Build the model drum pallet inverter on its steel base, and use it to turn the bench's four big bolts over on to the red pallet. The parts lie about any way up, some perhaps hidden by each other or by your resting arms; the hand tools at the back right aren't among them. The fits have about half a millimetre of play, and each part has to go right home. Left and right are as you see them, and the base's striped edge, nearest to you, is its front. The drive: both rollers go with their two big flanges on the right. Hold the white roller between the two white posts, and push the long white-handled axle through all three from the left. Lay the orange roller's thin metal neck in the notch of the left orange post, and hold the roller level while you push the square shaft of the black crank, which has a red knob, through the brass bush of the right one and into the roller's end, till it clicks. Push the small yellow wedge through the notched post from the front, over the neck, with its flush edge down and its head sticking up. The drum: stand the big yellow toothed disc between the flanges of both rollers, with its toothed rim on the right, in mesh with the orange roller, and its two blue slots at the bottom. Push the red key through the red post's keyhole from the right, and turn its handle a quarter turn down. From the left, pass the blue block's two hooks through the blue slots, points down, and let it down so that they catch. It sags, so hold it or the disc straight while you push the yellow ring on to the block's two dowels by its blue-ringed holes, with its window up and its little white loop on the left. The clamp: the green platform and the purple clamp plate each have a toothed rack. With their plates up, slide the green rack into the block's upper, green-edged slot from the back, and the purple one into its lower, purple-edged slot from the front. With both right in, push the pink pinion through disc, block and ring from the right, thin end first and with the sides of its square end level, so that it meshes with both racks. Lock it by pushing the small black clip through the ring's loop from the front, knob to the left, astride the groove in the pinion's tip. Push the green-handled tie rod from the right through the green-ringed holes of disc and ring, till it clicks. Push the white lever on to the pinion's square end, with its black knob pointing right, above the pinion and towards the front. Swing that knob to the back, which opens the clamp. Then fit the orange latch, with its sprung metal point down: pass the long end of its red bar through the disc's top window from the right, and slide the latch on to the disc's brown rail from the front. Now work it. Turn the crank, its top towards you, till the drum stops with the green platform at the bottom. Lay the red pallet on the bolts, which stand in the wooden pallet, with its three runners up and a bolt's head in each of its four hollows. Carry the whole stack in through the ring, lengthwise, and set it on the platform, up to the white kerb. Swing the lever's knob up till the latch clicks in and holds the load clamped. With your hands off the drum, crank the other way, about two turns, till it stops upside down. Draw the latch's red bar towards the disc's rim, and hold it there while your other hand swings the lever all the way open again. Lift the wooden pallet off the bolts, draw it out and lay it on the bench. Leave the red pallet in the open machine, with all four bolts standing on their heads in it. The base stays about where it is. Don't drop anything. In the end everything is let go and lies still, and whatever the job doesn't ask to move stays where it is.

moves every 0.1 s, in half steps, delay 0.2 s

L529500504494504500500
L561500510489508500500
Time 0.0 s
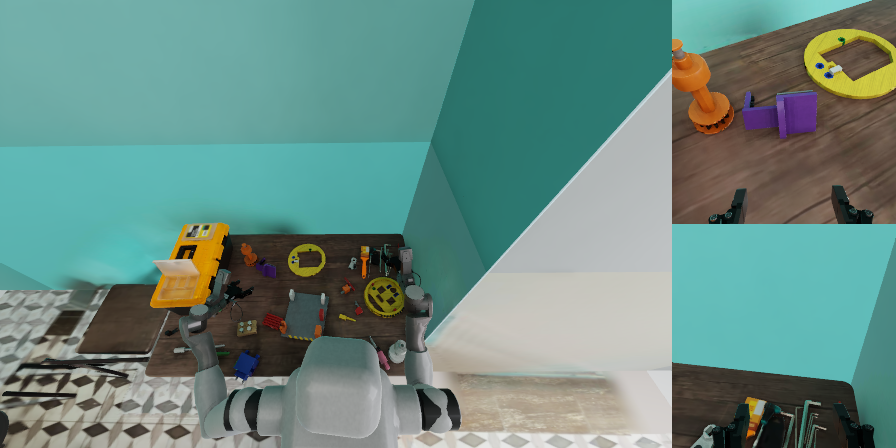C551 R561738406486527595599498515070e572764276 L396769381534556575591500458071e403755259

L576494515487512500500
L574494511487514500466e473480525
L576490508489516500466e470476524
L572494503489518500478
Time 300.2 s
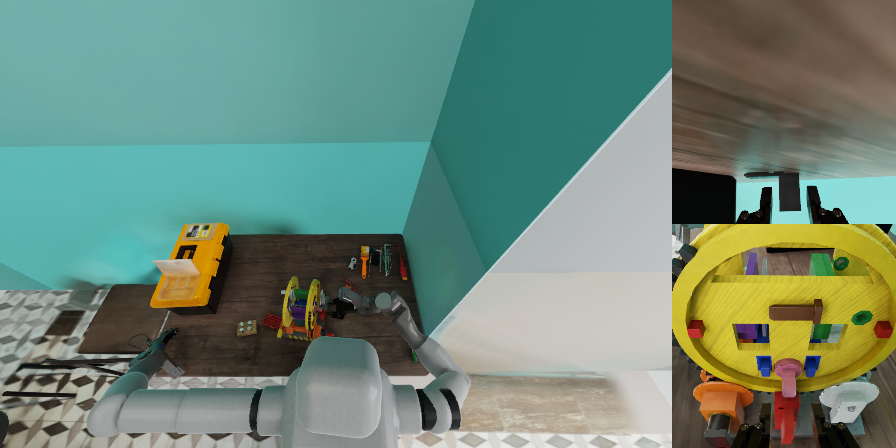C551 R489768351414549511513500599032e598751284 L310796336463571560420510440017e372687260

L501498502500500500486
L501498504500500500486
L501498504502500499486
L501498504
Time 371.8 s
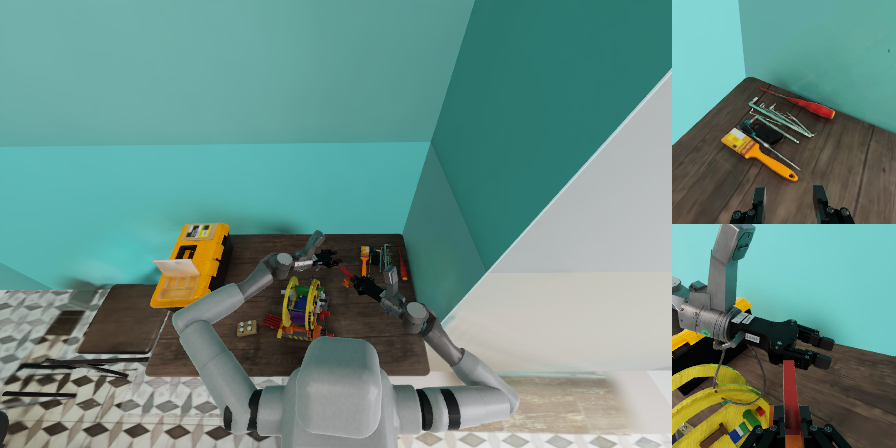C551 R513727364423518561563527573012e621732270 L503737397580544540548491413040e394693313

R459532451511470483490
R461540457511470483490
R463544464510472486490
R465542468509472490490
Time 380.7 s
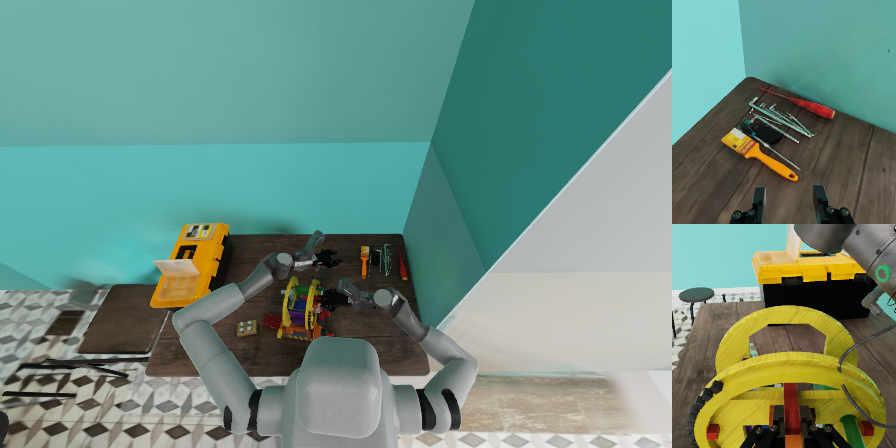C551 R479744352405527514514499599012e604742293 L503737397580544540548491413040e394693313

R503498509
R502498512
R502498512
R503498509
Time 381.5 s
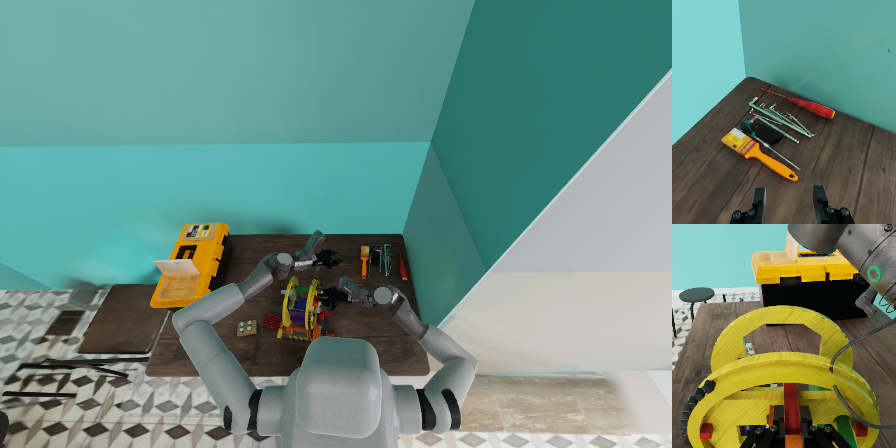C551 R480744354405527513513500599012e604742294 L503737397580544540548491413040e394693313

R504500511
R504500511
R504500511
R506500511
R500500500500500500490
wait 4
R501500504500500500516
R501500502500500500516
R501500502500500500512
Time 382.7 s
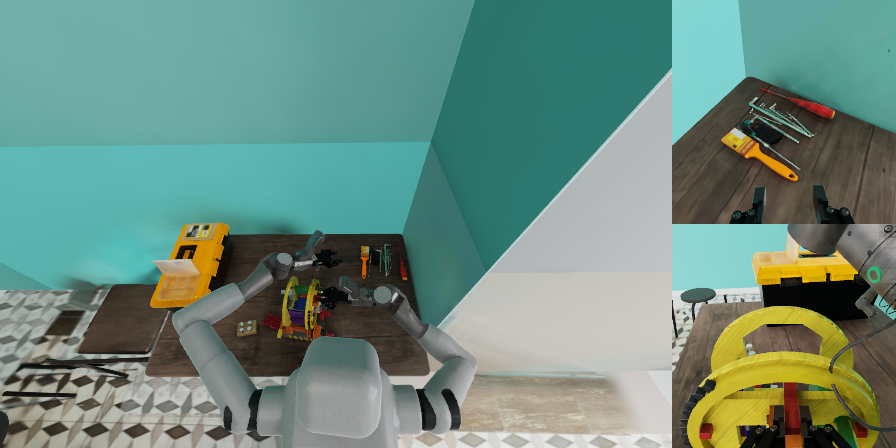C551 R479744354404527512513500599014e603742295 L503737397580544540548491413040e394693313

hold
hold
hold
hold
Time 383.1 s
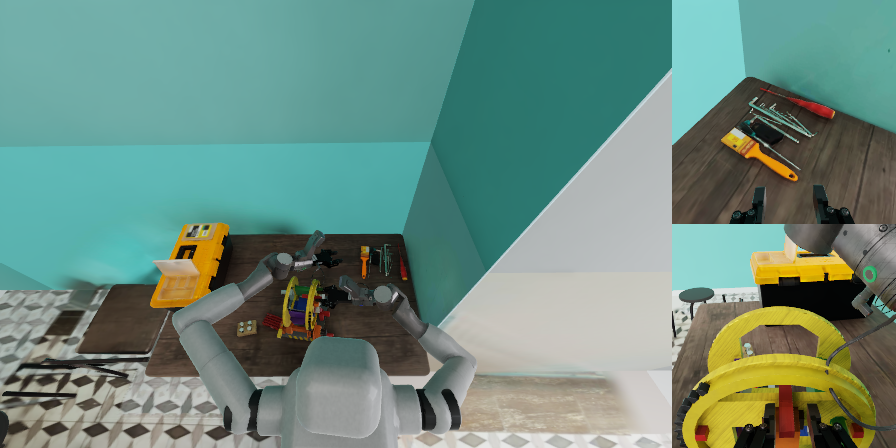C551 R479744355405527513513500599026e604741295 L503737397580544540548491413040e393692312

R509496497 L472488493500502506500
R519494495 L445476488500506513500
R526492497 L431462491501504515500
R536490493 L430466496502504516527
R544488492 L430470496502508516527
R547488494 L427472499503506514517e480492473
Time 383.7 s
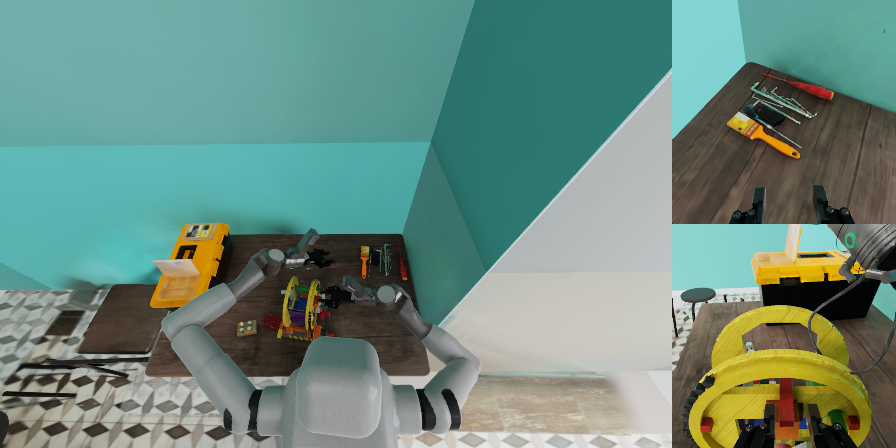C551 R484742354404527512513500599026e607740293 L492733394577553535544495410049e389688307

R529520487495500493500 L422476503503506514500e480496473
R512552481491500486500 L426478502502508512500
R504568475487498481500 L425480504502508512500
R506568475487496481505 L424488502503510514500
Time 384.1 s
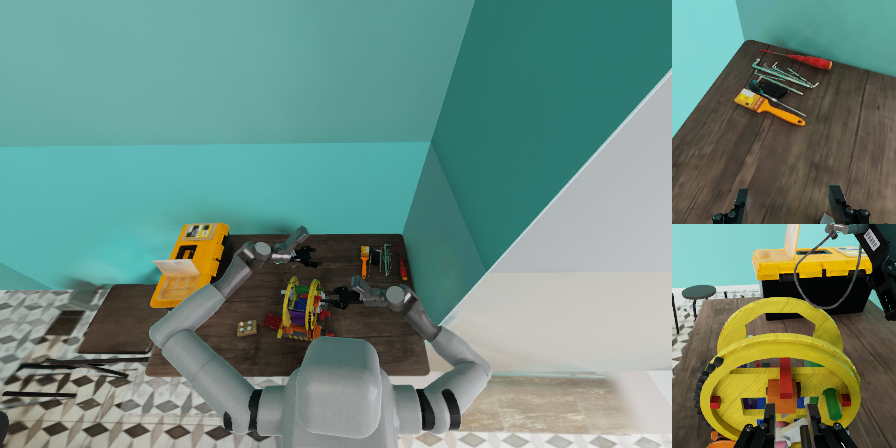C551 R490745352406531512513502599026e611737290 L477730393573561530538501407066e386685302

R507564474489496483505 L422494501503512514500
R510564475489498483500 L423496500503512514500
R511564472487498481500 L425502498503512514500
R512564470487498481500 L426510491503514514500e491506488
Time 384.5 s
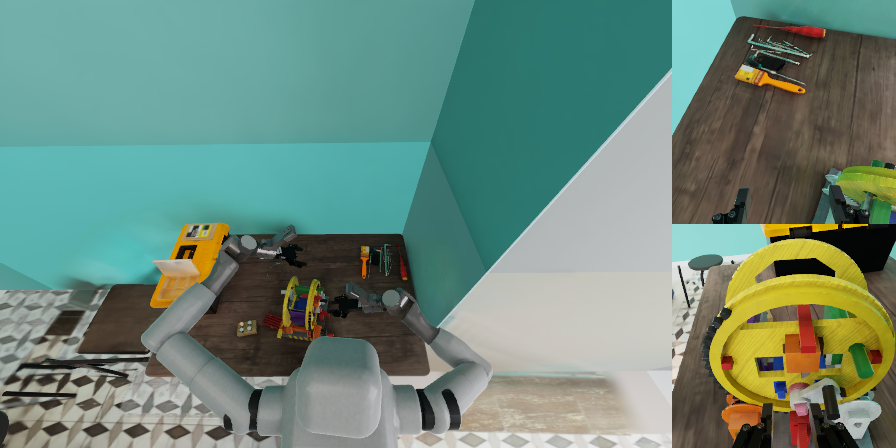C551 R492758347410543507512508599031e612737289 L462729392569569524528505404066e384683300

R513562472489498483500 L428514488500514513500e492510490
R515562471489498483500 L435520486500512511500
R518562468487498481500 L437530480500514511500
R520560467487498481500 L438536476500514511500
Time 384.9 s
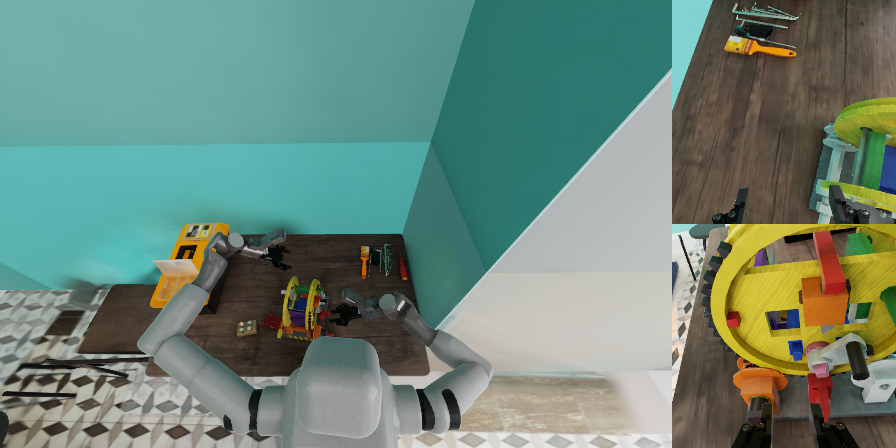C551 R494770341416555502512515598031e612737289 L449732389564575517516509402066e383684298

R520558467489498481500 L444542474499512509500
R522560468489498481500 L450546467499514509500
R522558468489496481500 L452550467497514510500
R517534481494498489500 L457552465496512508500
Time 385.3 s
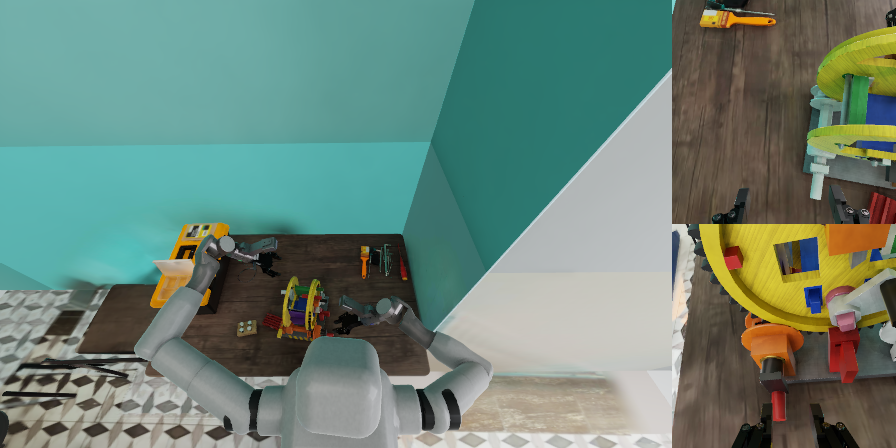C551 R498782335424565496513521597031e612737289 L438740383559580510504510401066e381685295

R504510494e498508494 L463556463498512505500
Re496508495 L466556459498512505500
L470558460496512506500e493500488
L474560458495512504500e494498489
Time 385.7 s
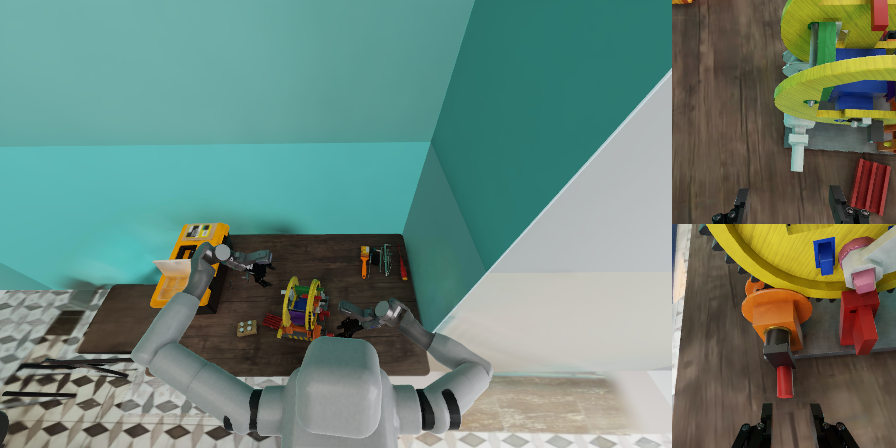C551 R500787333427568493513523596031e612737289 L430751376556583504494509401066e380687293

L475558460498512505500
L477558461499510503500
L482560458496510501500
L482564456497510503500
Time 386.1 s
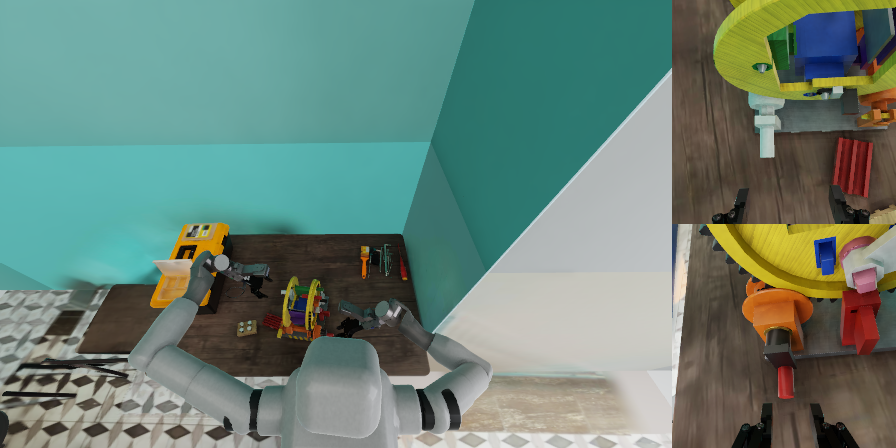C551 R500787333427569493513523596031e612737288 L425762369554584498485507401066e378688290

L485562459497512503500
L489562457496512501500
L490558461496510501500
L492538471496504501500
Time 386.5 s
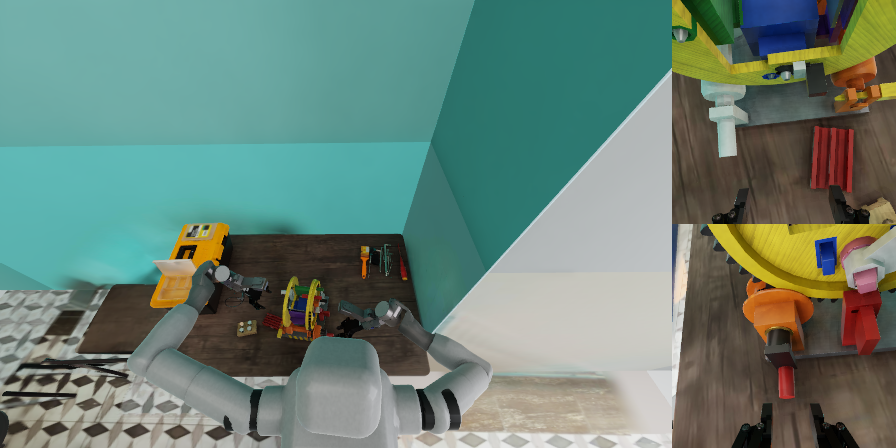C551 R500787333427569493513523596031e612737288 L422775361552585492477505403066e378691289

L495530476496504501500
L496528478499506503500e502494506
L498530477497506503500e503492508
L498520482497506503500
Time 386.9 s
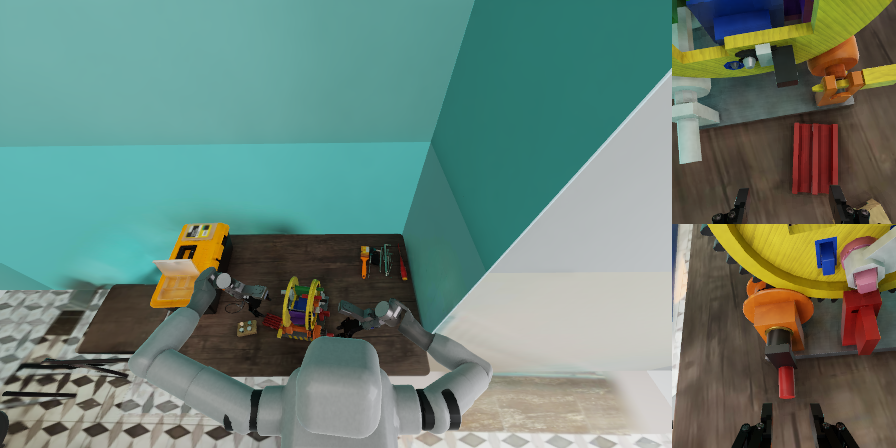C551 R500787333427569493513523596031e612737288 L421782355550586489473503404066e377692289

L500514489
L500514489500504500500
L500514487
L498514488498504501500
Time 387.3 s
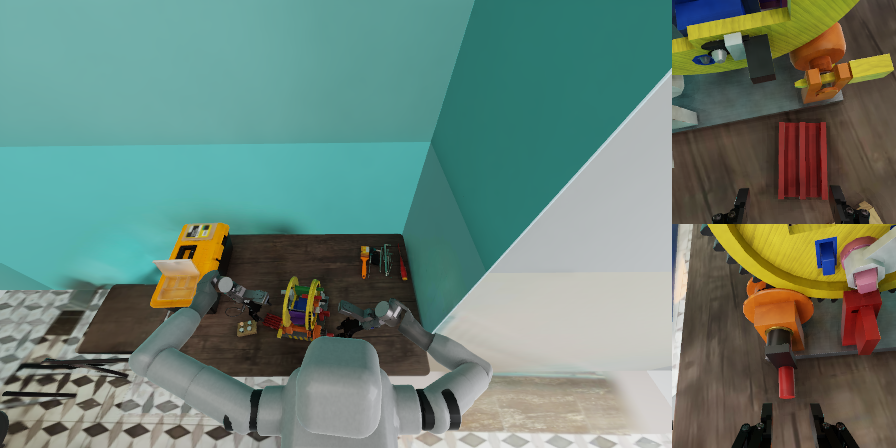C551 R500787333427569493513523596031e612737288 L421786353548586486470502405066e378692289

L500514489
L498512490498504501500
L500506494
L499504498
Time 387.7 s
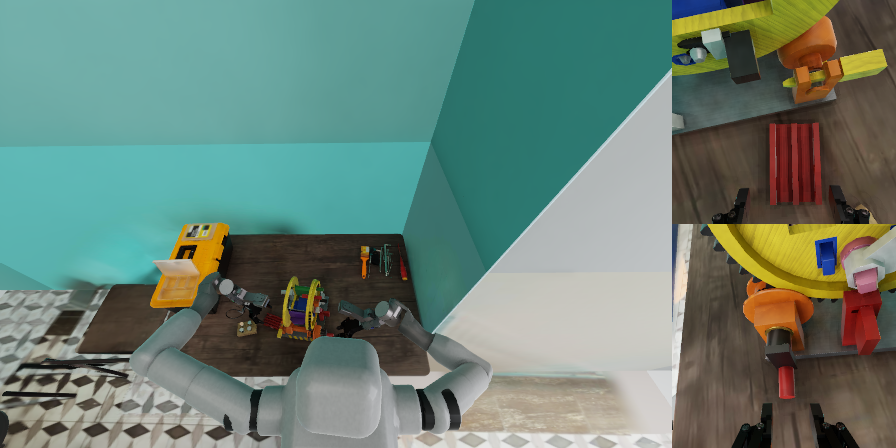C551 R500787333427569493513523596031e612737288 L421788351548586485468501405066e378692290

hold
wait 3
R489512498497500499500
R480520497496500500500
R477524496
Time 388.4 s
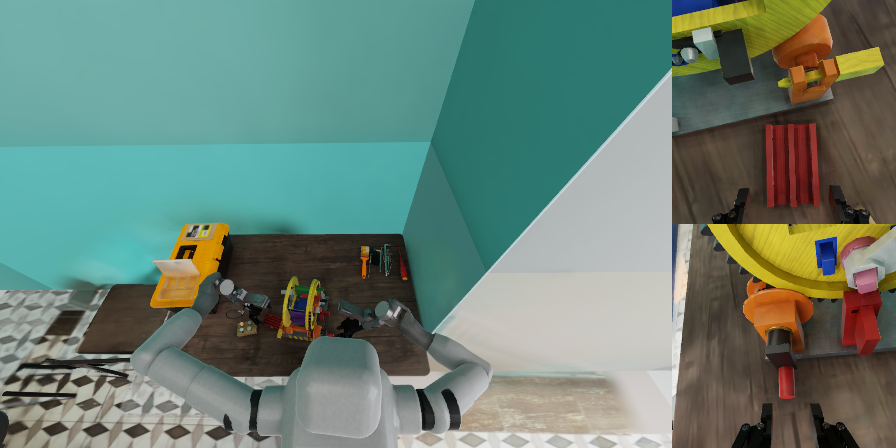C551 R499787333428569493513524596031e611738289 L421788351548586484467501405066e378692290

R482522496496500500500
R486516497
R491514499
R491514499
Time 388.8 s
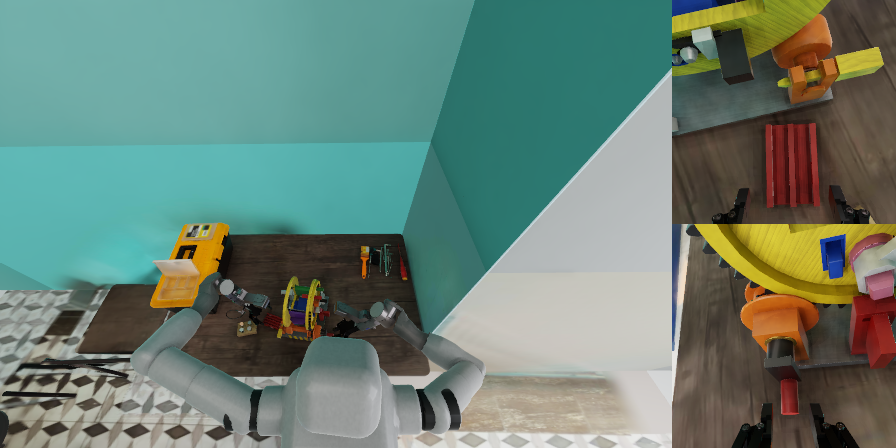C551 R495791332427568491513526596031e608741290 L421789351548586484467501405066e378692290

R490514497
R490514497
R490514497
R493510498500500500469
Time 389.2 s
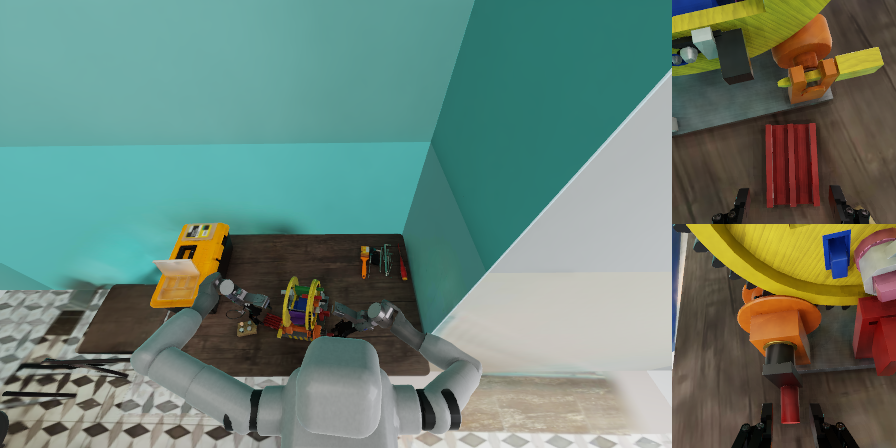C551 R493793332428568491513526596031e606742290 L421789351548586484467501405066e378692290

R497504499500500500469
R500502500500500500482
R501504502500500500486
R501504502500500500486
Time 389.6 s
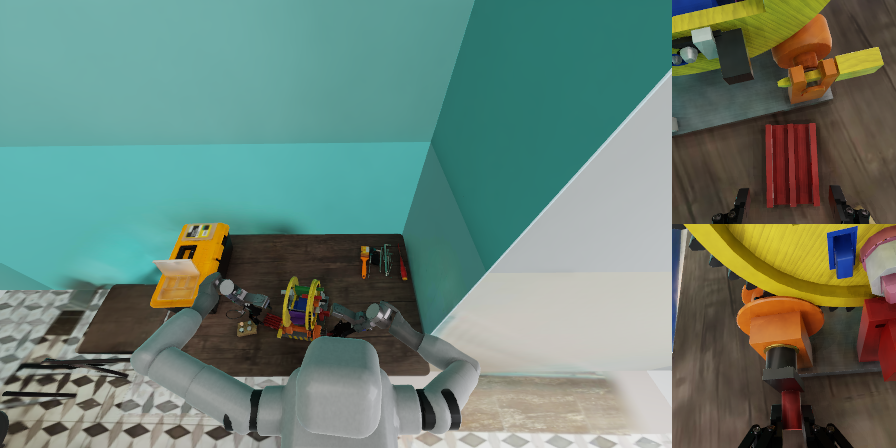C551 R492794331428568491513526596016e605743291 L421789351548586484467501405066e378692290

R501502502500500500486
R500502500
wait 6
R503498514
R505496526
R506488534
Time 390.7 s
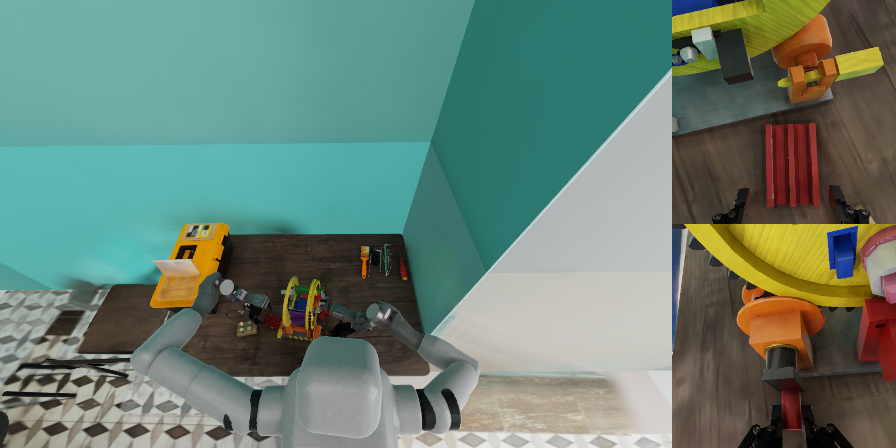C551 R492794331427568490512527596016e605742291 L421789351548586484467501405066e378692290

R505484537
R505476532
R505470530
R503466525
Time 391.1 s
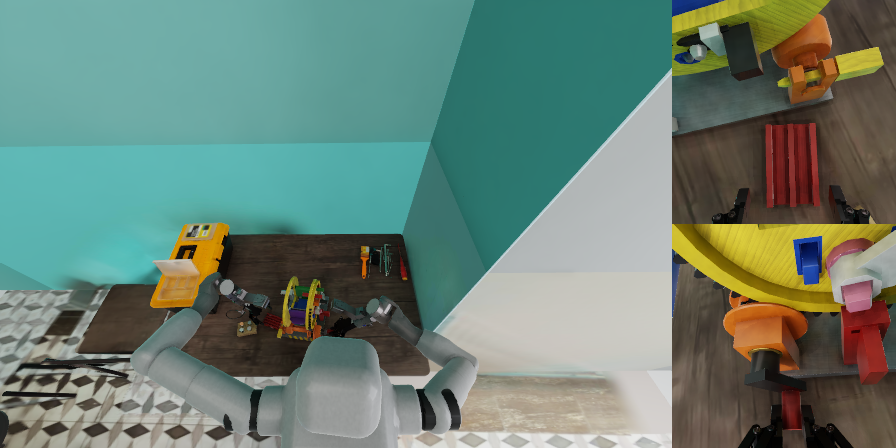C551 R493792336428568490512527595016e604741294 L421789351548586484467501405066e378692290

R502464518
R502462510
R501460502
R500462494
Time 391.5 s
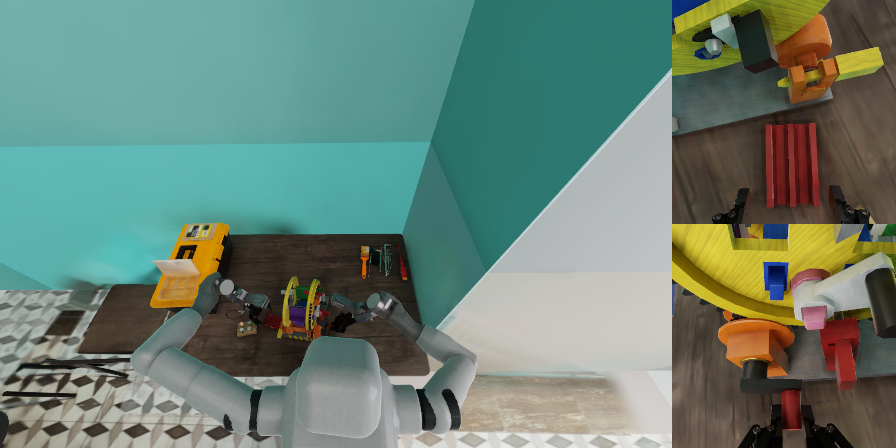C551 R493786339428569490513527595016e604740296 L421789351548586484467501405066e378692290

R498466488
R498470482
R497474475
R496480472
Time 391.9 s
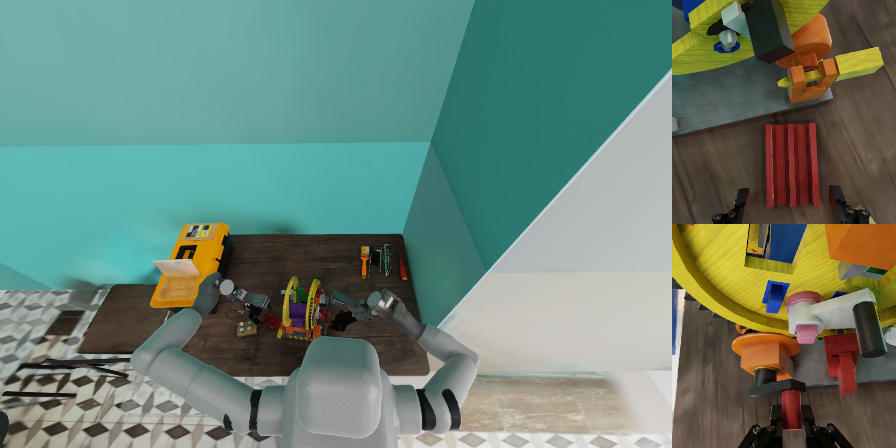C551 R493780338428569491513526596016e605739296 L421789351548586484467501405066e378692290

R496484467
R495492463
R496498459
R496506459
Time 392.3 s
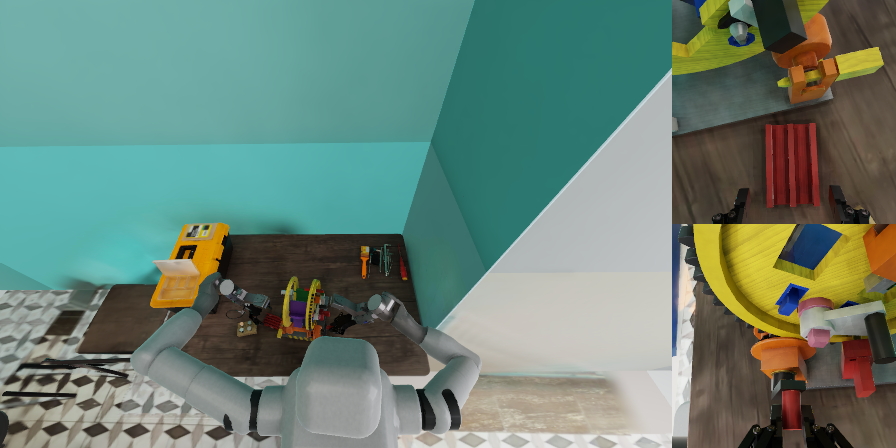C551 R492778334428569492514525596016e606740294 L421789351548586484467501405066e378692290

R495514457
R497522463e509498490
R496528467e509496490
R499532479
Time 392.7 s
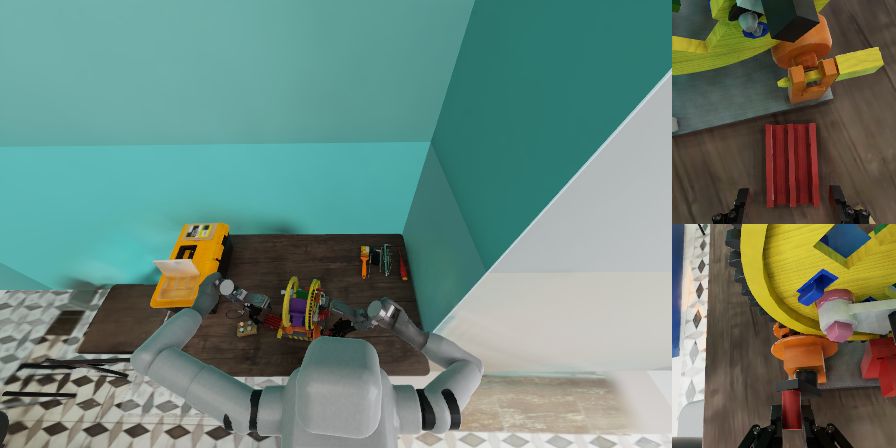C551 R491779327427568491513526596016e607740291 L421789351548586484467501405066e378692290

R500532487
R500532496
R501534502
R503532508
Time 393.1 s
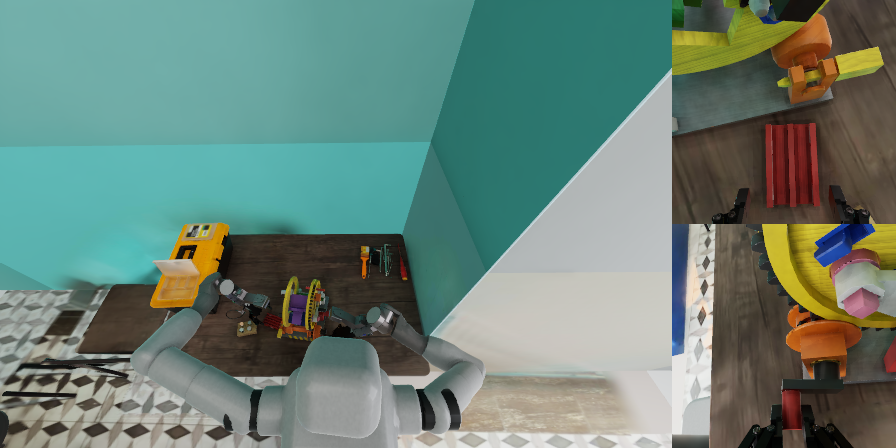C551 R491785323427568490512526596015e608741289 L421789351548586484467501405066e378692290

R503530514
R503526520
R505522524
R504514518
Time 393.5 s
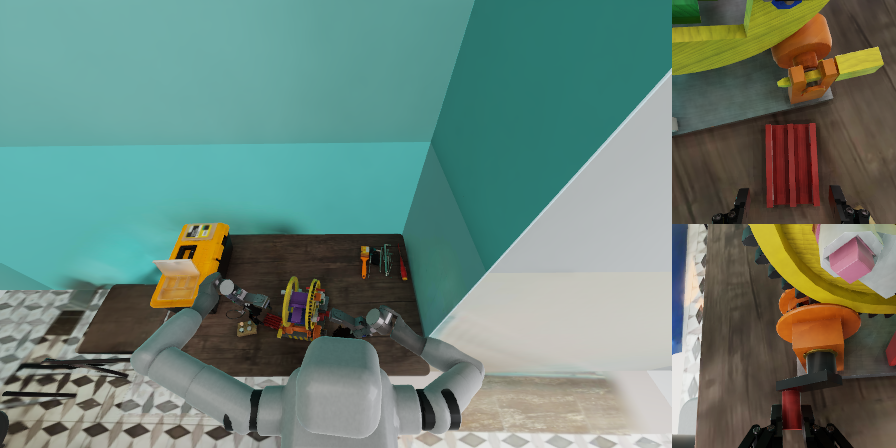C551 R491791325427568490512527596015e608741289 L421789351548586484467501405066e378692290

R504510518
R502508518
R503506520
R503506520
